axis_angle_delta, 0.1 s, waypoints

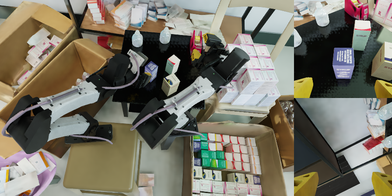R 250 -286 570, 96 19 -20, -26 35 -90, 63. L 225 -54 456, 58 -63 -52, -74 -68 0, 72. Camera -245 -14 1202, 41 -7 -91, -9 -100 3

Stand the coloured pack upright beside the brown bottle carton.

done
